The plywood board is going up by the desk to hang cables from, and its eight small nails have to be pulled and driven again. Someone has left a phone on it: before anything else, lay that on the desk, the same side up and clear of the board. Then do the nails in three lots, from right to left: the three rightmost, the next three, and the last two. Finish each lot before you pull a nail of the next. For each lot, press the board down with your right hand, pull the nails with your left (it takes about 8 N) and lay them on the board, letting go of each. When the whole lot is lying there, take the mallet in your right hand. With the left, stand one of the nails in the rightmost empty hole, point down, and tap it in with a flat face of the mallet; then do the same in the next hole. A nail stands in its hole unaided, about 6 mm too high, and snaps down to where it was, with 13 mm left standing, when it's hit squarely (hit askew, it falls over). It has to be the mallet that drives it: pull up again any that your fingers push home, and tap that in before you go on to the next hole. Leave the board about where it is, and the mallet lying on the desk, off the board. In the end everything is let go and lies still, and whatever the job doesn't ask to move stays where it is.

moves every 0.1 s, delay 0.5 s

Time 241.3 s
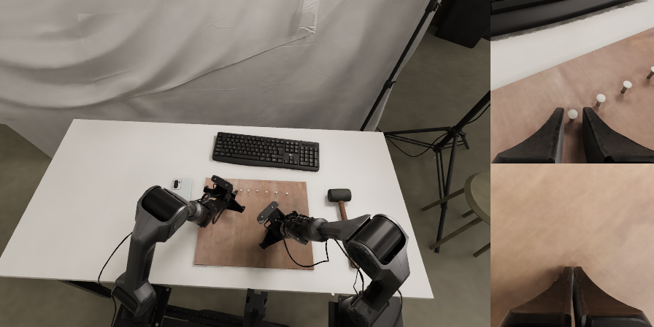C556 R528737341469589534573499568000 L495733376541562567585500448014

R518522479492500492500
R519523479492500492500
R521525478491500491500
R521525477491500491500
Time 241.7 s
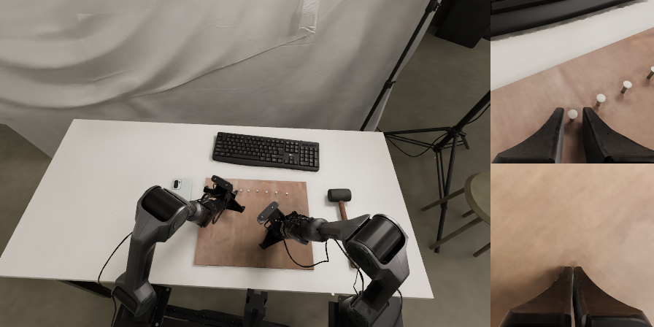C556 R528737341469589534573499568000 L495733376541562567585500448014

R520524477491500491500
R520524478491500491500
R520525477491500491500
R520524477491500491500
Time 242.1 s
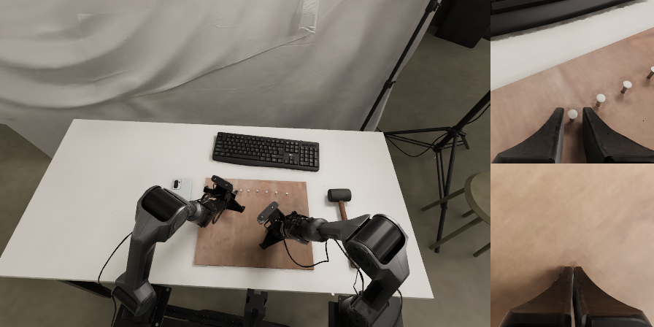C556 R528737341469589534573499568000 L495733376541562567585500448014

R520524477491500491500
R520524478491500491500
R520525478491500491500
R520525477491500491500
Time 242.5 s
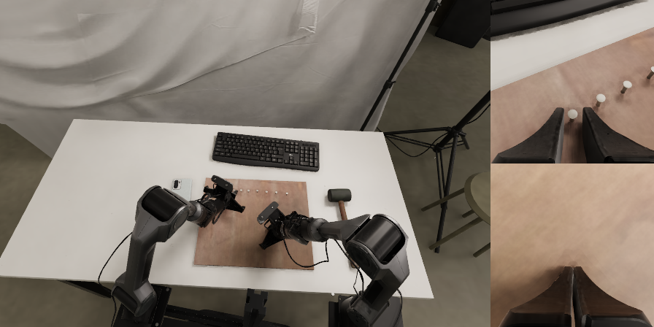C556 R528737341469589534573499568000 L495733376541562567585500448014

R520524477491500491500
R520524478491500491500
R520525477491500491500 L500500499501500500486
R520524477491500491500 L500500499501500500486
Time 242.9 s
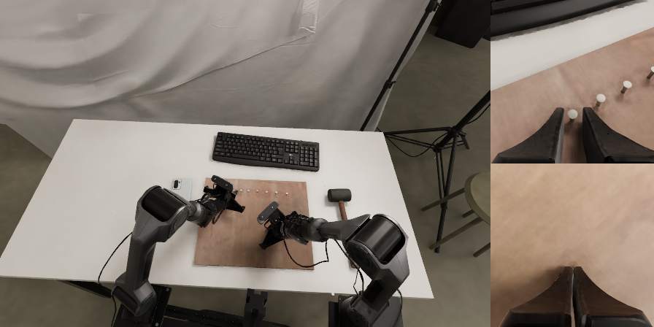C556 R528737341469589534573499568000 L495733376541562567585500448014

R520524477491500491500 L500500499500501500495
R520525478491500491500 L500500499500501500495
R520525478491500491500 L500500499500501500495
R520524477491500491500 L502494501502501499495
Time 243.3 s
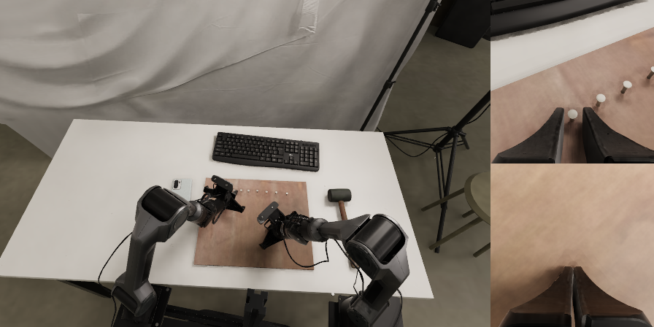C556 R528737341469589534573499568000 L495733376541562567586500448005

R520524477491500491500 L504487503504501498495
R520525477491500491500 L506479506507501496495
R520525477491500491500 L507471509509501495495
R520524478491500491500 L508461512512501493495
R520524478491500491500 L511451514515501491495
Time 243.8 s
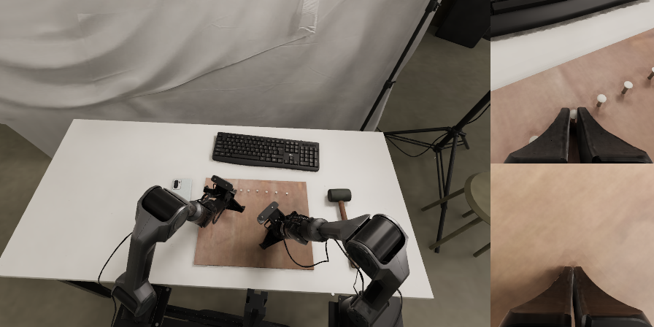C556 R528737341469589534573499568000 L495733376541561567586500448005

R520524477491500491500 L513444516517501490495
R520525477491500491500 L514437518519501489495
R520525477491500491500 L510456514513501492495
R520524478491500491500 L504480506506500497495
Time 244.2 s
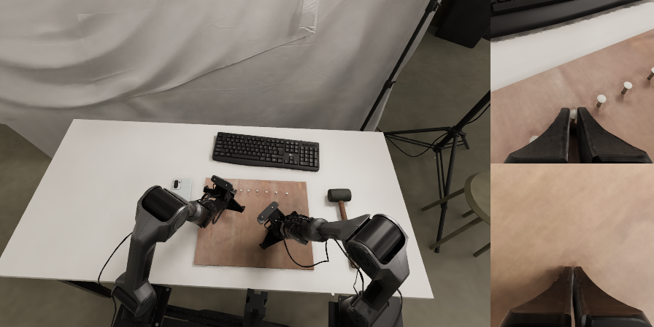C556 R528737341469589534573499568000 L495733376541561568586500448005

R520524478491500491500 L501491502
R520525477491500491500 L501493501
R520524477491500491500 L500494502
R520524477491500491500 L500494502
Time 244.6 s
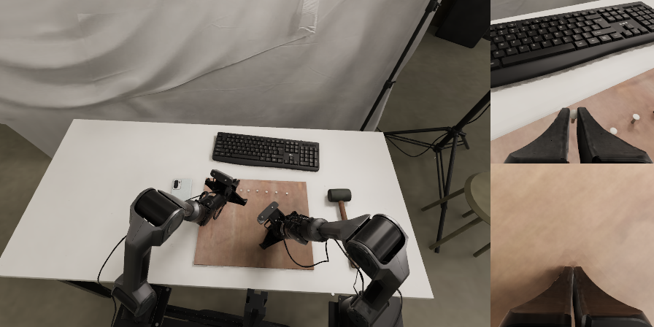C556 R528737341469589534573499568000 L499718380547545576585500447005

R520525477491500491500 L500494502
R520524478491500491500 L500495501
R520524477491500491500 L500498501
R520525477491500491500
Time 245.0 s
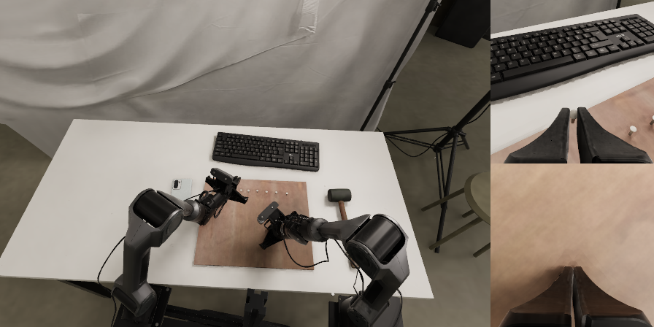C556 R528737341469589534573499568000 L499717380548544576585500447005

R520524477491500491500
R520524477491500491500
R520525477491500491500
R520525477491500491500 L496498496493496501495
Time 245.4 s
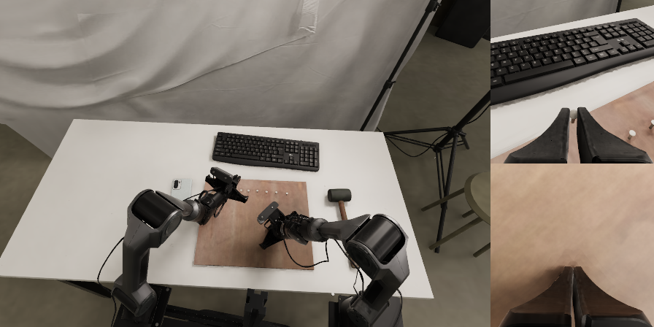C556 R528737341469589534573499568000 L499716381548542577585500447005

R520524478491500491500 L491495493486492503495
R520524478491500491500 L487495489481489503495
R520524477491500491500 L484497486479489502495
R520525477491500491500 L482501483478490499495
R520525477491500491500 L481503482477491497495
R520524477491500491500 L481505482477491496495
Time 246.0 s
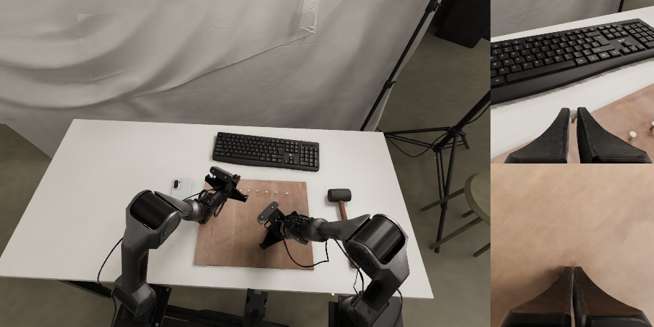C556 R528737341469589534573499568000 L498714381544547577587498451005

R520525477491500491500 L479506483477489496495
R520524478491500491500 L479508483478489497495
R520524477491500491500 L479509483478490498495
R520524477491500491500 L480510484477490496495
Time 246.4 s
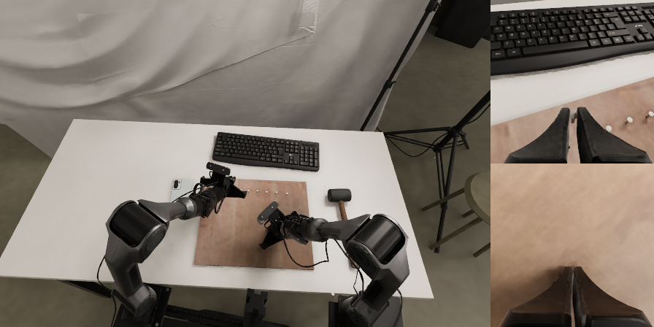C556 R528737341469589534573499568000 L493712377536564568592490462005

R520525478491500491500 L482510484477490495495
R520525477491500491500 L484511485477491494495
R520524477491500491500 L486512485478491493495
R520524477491500491500 L487514487478492493495
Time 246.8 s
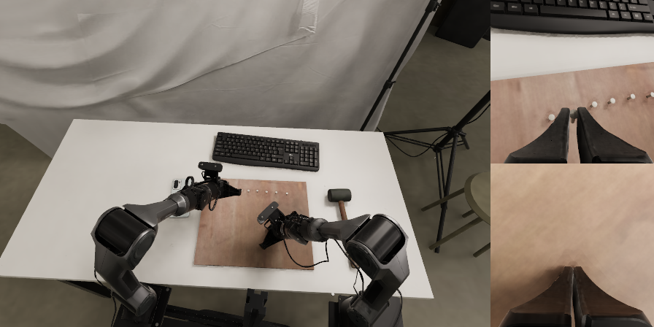C556 R528737341469589534573499568000 L487714372530578555595480477005

R520525477491500491500 L488518487477493492495
R520525478491500491500 L490520488476493492495
R520524478491500491500 L492521488476494491495
R520524477491500491500 L494521489477494490495
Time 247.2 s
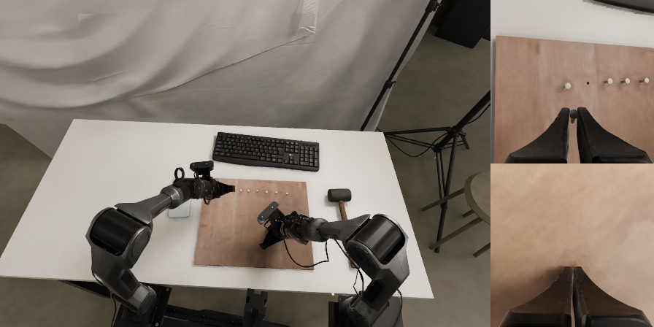C556 R528737341469589534573499568000 L481716369530588538595470494005

R520525477491500491500 L495521489477494489495
R520525477491500491500 L497521491477495488495
R520524477491500491500 L498521491477495488495
R520524478491500491500 L499515493473476490495
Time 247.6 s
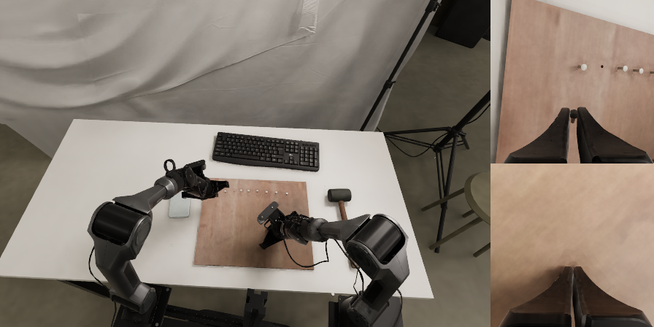C556 R528737341469589534573499568000 L477722367536592517592462512005

R520525477491500491500 L499509493469457494495
R520524477491500491500 L499505494464443497495
R520524478491500491500 L499504495462438498495
R520524478491500491500 L499504495462436498495
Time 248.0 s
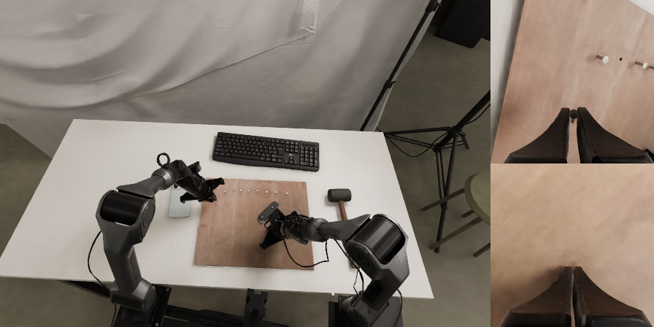C556 R528737341469589534573499568000 L476728366545589501586457527005

R520525477491500491500 L498505495462436498495
R520525477491500491500 L500510495473457498495
R520524477491500491500 L501514495484477499495
R520524477491500491500 L501516495493493500495
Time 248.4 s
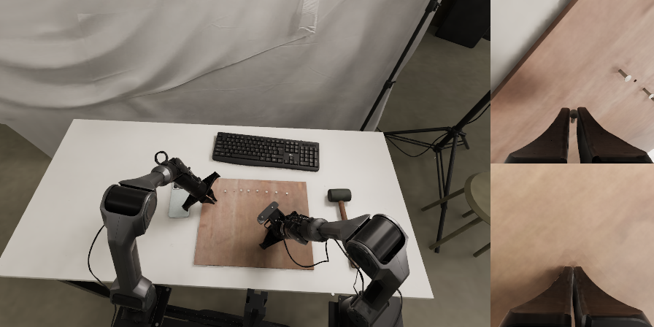C556 R528737341469589534573499568000 L474730365548587497549476584005

R520524477491500491500 L501516496496497500495
R520525477491500491500 L501516495497498500495
R520525478491500491500 L502517494496499500495
R520524478491500491500 L502517492496500501495
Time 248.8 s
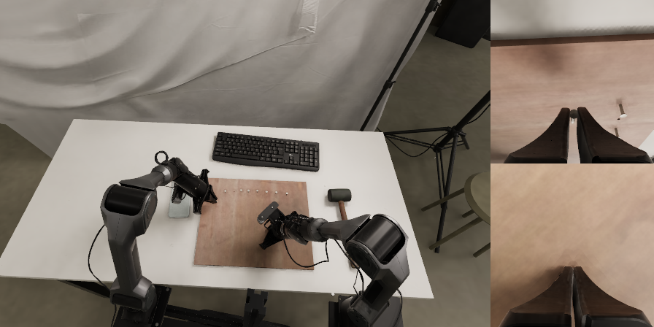C556 R528737341469589534573499568000 L474731364550587498506499600005

R520524477491500491500 L502516492496500501495
R520524477491500491500 L500513493497500501495
R520525477491500491500 L499510493
R520525477491500491500 L499509492497500500495
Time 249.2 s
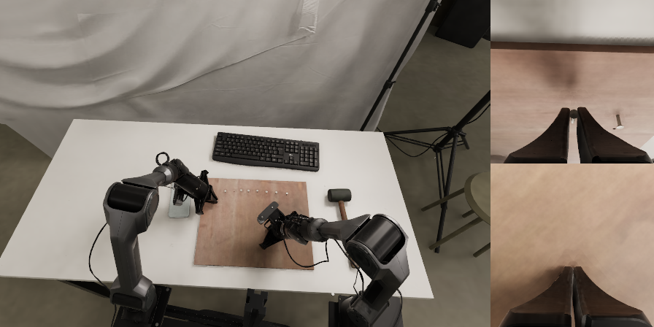C556 R528737341469589534573499568000 L474733365550587499503499600005

R520524478491500491500 L499509492497500500495
R520524478491500491500 L499509492496500500495
R520525477491500491500 L498509492496500501495
R520525477491500491500 L499507493497500500495
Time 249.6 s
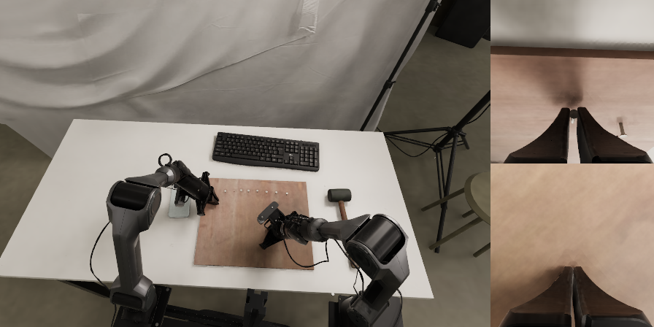C556 R528737341469589534573499568000 L475735365550587499503499600005

R520524478491500491500 L499504494
R520524477491500491500 L499503496
R520524478491500491500 L499503496
R520525478491500491500 L500502496499500501514
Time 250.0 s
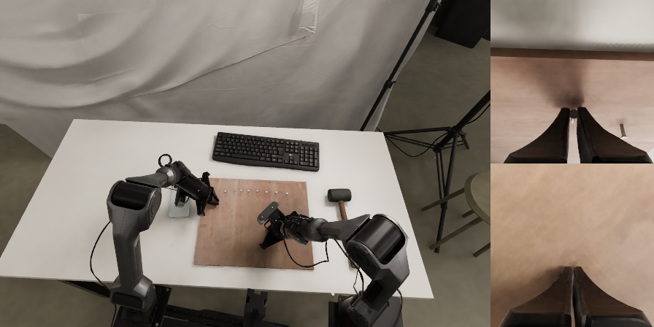C556 R528737341469589534573499568000 L475736364550587498503500600005

R520524477491500491500 L500502496499500501511
R520524477491500491500 L499502498499500501507
R520525477491500491500 L499502501
R520525478491500491500 L499502501
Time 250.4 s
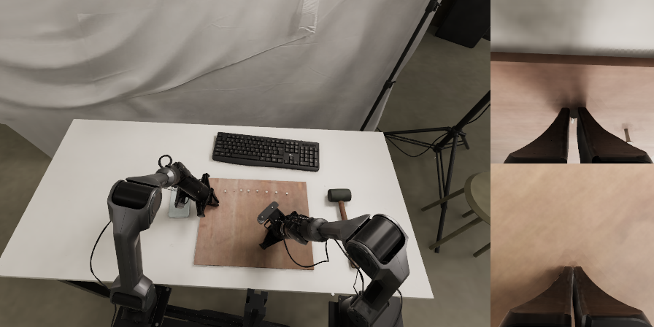C556 R528737341469589534573499568000 L475737363550587498503501600005

R520524477491500491500 L499502501
R520524477491500491500 L499498501
R520524477491500491500 L499494501
R520525478491500491500 L499486501
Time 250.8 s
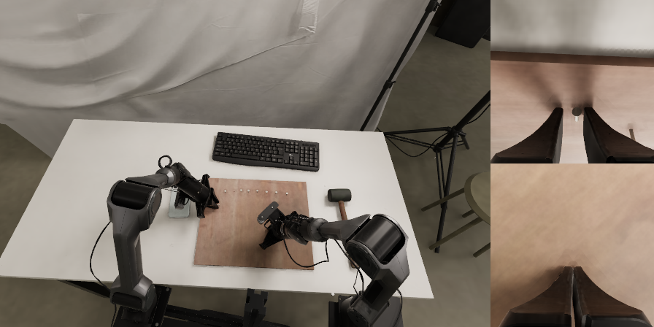C556 R528737341469589534573499568000 L475737362550586497504502600016

R520525477491500491500 L500478502
R520524477491500491500 L501479502512521500500
R520524478491500491500 L502482504524542499500
R520524477491500491500 L502485507534558498500
R520524477491500491500 L502487507537564498500
R520525477491500491500 L503487507538565498500
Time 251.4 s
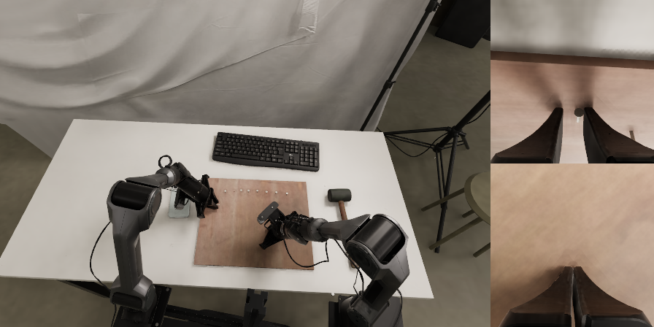C556 R528737341469589534573499568000 L474736361548587495503504600016

R520525477491500491500 L503487507538565498500
R520524477491500491500 L503485508531547504500
R520524478491500491500 L503483508526528509500
R520525477491500491500 L502482509523514511500
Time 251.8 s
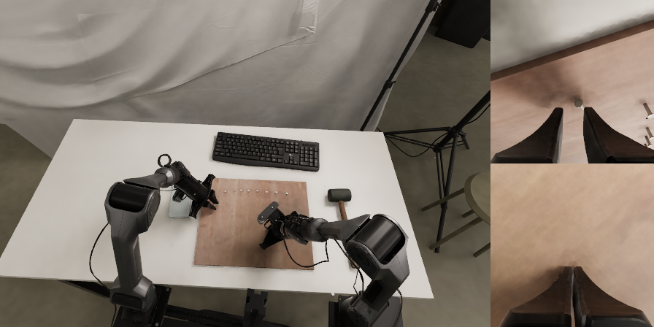C556 R528737341469589534573499568000 L475734362548587493552478583016

R520525477491500491500 L501484510522510512500
R520524478491500491500 L500484512522508512500
R520524477491500491500 L501484513523508512500
R520525477491500491500 L502484515523508511500
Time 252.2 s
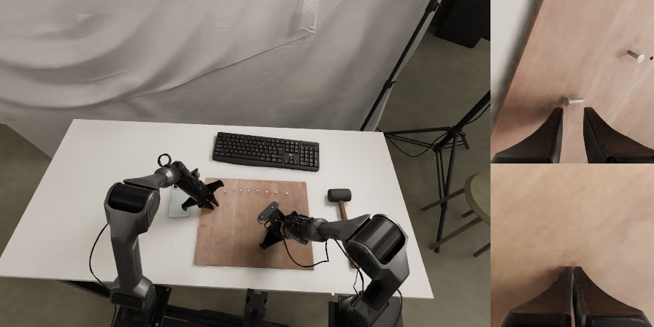C556 R528737341469589534573499568000 L477732363544590495586459531016

R520524478491500491500 L503484516523508509500
R520524477491500491500 L503484516524508508500
R520524477491500491500 L504484517524508507500
R520525477491500491500 L506484518524509506500
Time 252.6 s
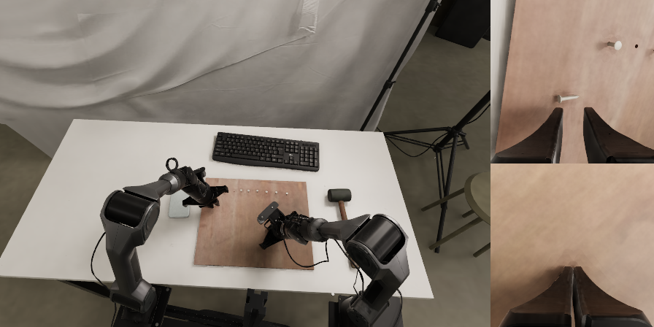C556 R528737341469589534573499568000 L477730363532594510594467512016

R520524477491500491500 L507484519524510504500
R520524477491500491500 L508484519525510504500
R520525477491500491500 L508484520525511504500
R520525478491500491500 L510485520525511504500
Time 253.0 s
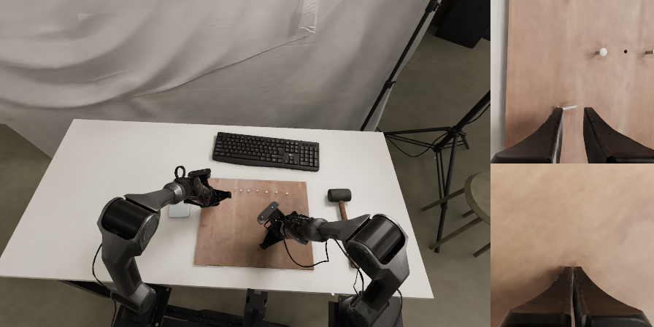C556 R528737341469589534573499568000 L478728365524593528597476496016

R520524477491500491500 L510486520525512504500
R520524477491500491500 L510490519524512503500
R520525477491500491500 L510494518523512503500
R520525477491500491500 L511497517522513499500
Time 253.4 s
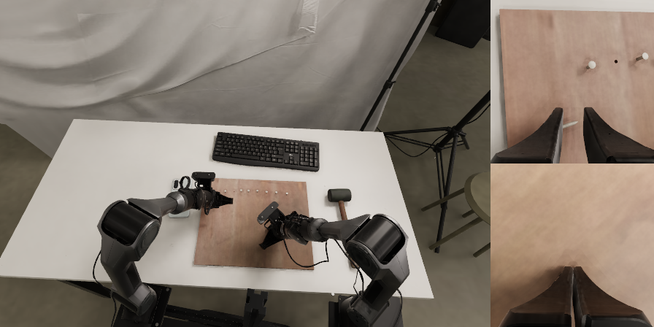C556 R528737341469589534573499568000 L480727367523585547597486479016

R520524478491500491500 L511499516522514497500
R520524478491500491500 L511501514516510496500
R520525477491500491500 L508501514510505496500
R520525477491500491500 L505500513506501496500
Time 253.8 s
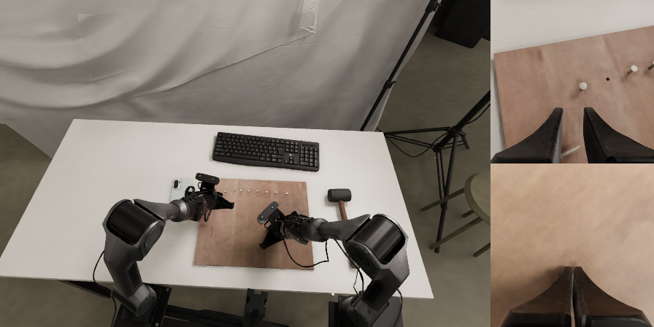C556 R528737341469589534573499568000 L482727370526575561594496465016

R520524477491500491500 L505497513504500497500
R520524478491500491500 L507495515504500497500
R520525477491500491500 L508493516504500497500
R520525477491500491500 L508493516505500497500
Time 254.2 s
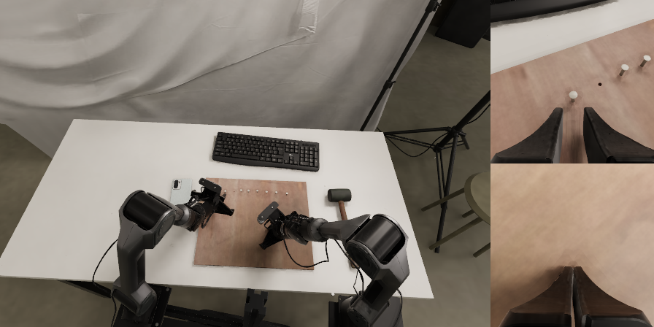C556 R528737341469589534573499568000 L485731371536565567588501452016

R520524478491500491500 L507496514504500497500
R520524478491500491500 L505496512503500498500
R520524477491500491500 L504496510503500498500
R520524477491500491500 L503496508
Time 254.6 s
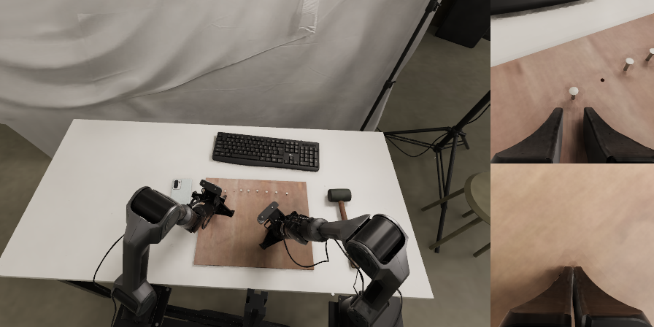C556 R528737341469589534573499568000 L485734373536564568588501452016

R520525477491500491500 L503496508
R520525477491500491500 L503496507
R520524477491500491500 L503496507
R520524478491500491500 L502496506
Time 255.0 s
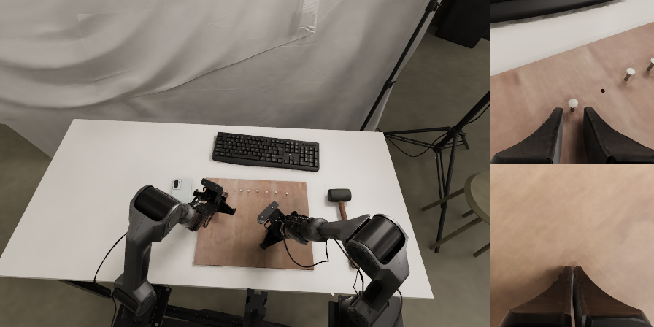C556 R528737341469589534573499568000 L486734374537562569588501452016

R520524478491500491500 L501497504
R520525477491500491500 L500497503
R520525477491500491500 L500497503
R520524477491500491500 L500497502
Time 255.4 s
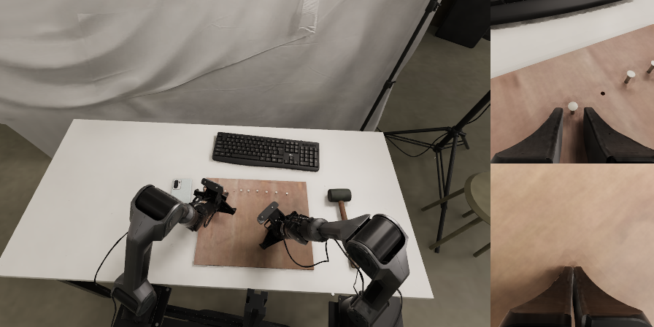C556 R528737341469589534573499568000 L487734375537562569588501452016

R520524478491500491500 L500498501
R520525477491500491500
R520524477491500491500
R520524477491500491500
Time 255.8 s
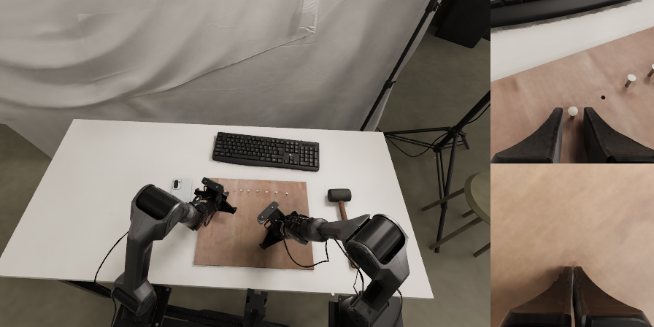C556 R528737341469589534573499568000 L487734375538561569588500452016

R520525477491500491500
R520525477491500491500 L500499500500500500484
R520524478491500491500 L500499500500500500484
R520524478491500491500 L501499500500500500495
R520525477491500491500 L501499500500500500495
R520524477491500491500 L501499500500500500495
R520524477491500491500 L502493502502500499495
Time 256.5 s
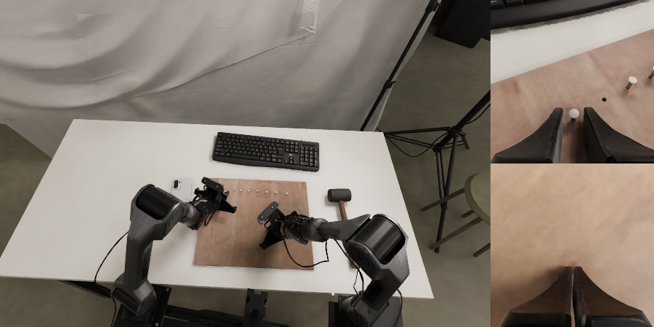C556 R528737341469589534573499568000 L487734376537561569588500452005

R520525477491500491500 L503487505504500498495
R520525477491500491500 L505480507507500497495
R520524477491500491500 L506472510509500495495
R520524478491500491500 L508463513512500493495
R520525478491500491500 L510453516516500492495
R520525477491500491500 L511447518518500490495
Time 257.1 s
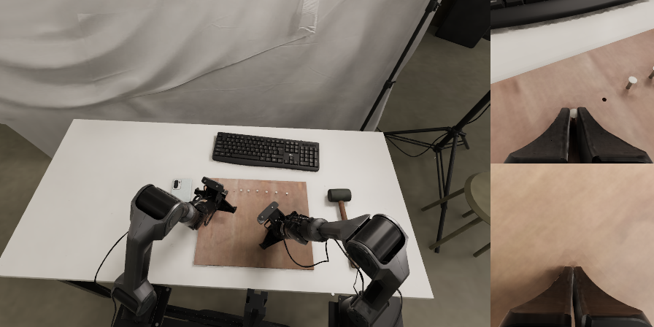C556 R528737341469589534573499568000 L487733376537562569588500452005

R520524477491500491500 L512447519519501490495
R520524477491500491500 L506470510511500494495
R520524478491500491500 L502486505505500497495
R520525478491500491500 L500492503503500498495
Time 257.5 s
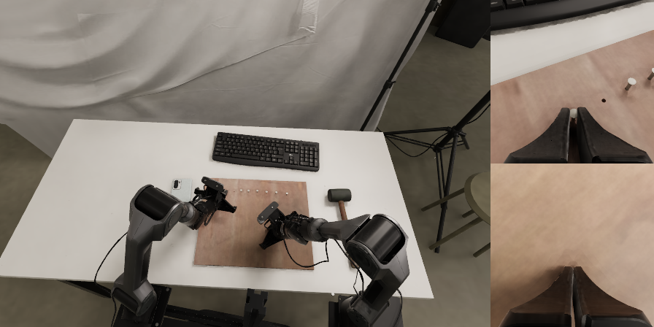C556 R528737341469589534573499568000 L487730376538559571588500452005

R520525477491500491500 L500494503
R520524477491500491500 L500494502
R520524477491500491500 L501494502
R520525477491500491500 L501495502
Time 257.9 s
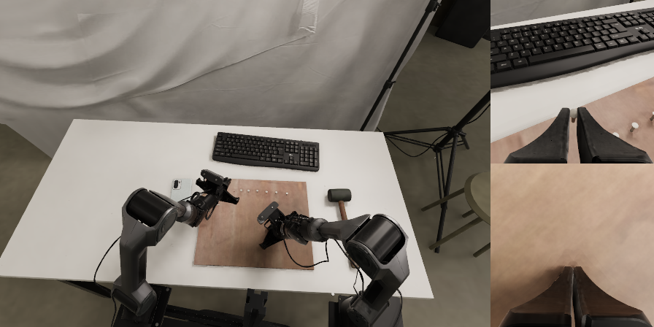C556 R528737341469589534573499568000 L490719380543546578588500452005

R520525477491500491500 L501497501
R520524477491500491500 L500498500
R520524477491500491500
R520525477491500491500
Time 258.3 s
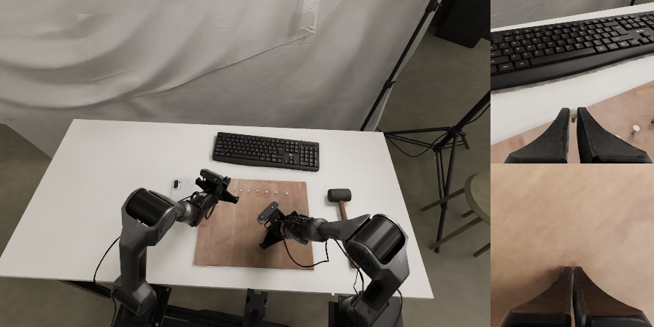C556 R528737341469589534573499568000 L490718380543544578588499452005

R520524478491500491500
R520524478491500491500
R511515485495500495500 L498498495494496502495
R502505493499499499500 L495495491488492504495
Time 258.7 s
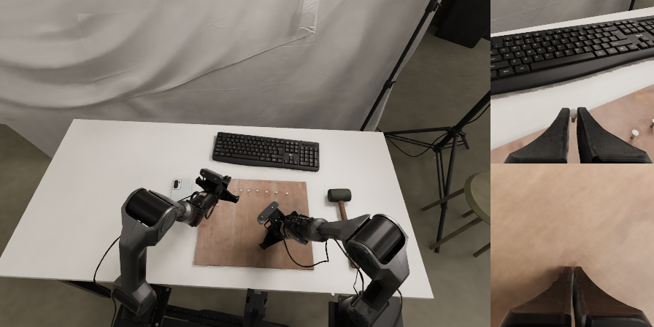C556 R528737341469589534573499568000 L490717381544543579588499452005

R502505494 L495498491488492505495
R497497498501499501500 L495501486485493504495
R488486505505499505500 L493503482483492502495
R488485506505499506500 L495503484485494501495
R481475512508499509500 L495504482484495499495
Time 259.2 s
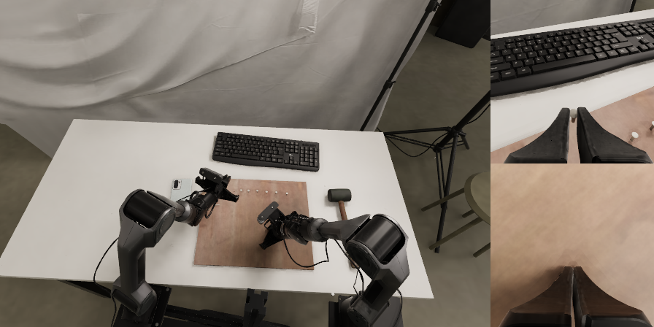C556 R528737341469589534573499568000 L489715380540546579589498455005

R476466517510499512500 L494505479482495497495
R477468516510499511500 L496504482484496497495
R499477513504504504532 L495506481483495497495
R520486509498509497532 L493506481482494496495
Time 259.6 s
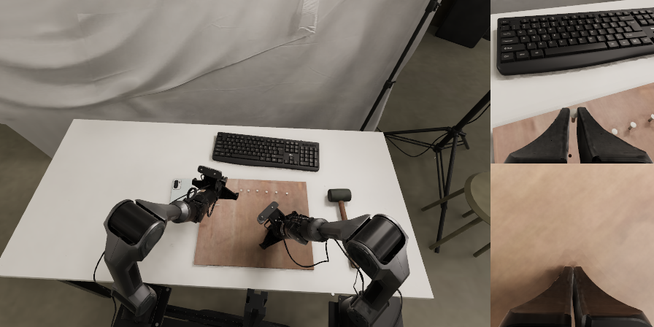C556 R527736342468588535573499568000 L486713377531560574594494465005

R525491506497509495521 L494506483485495497495
R532493506496511494500 L495506484485496497495
R536494507496513494500 L495506484485496497495
R538493508496513494500 L495507483484496497495
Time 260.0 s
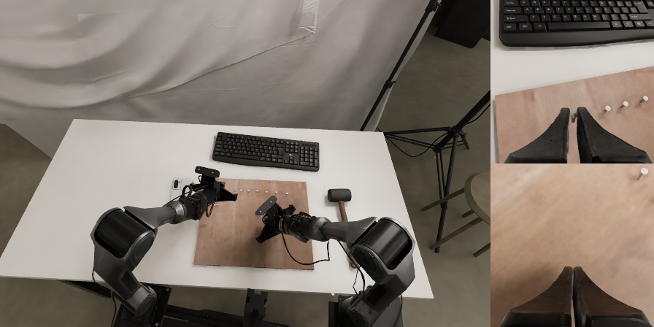C556 R523729346462582542573499568011 L484713372530569566595487470005

R540493508497514494500 L495508483483495497495
R542493509498515493500 L495508483483495497495
R539493508499515494500 L495508484484496497495
R541494508499515492500 L496509484483496496495
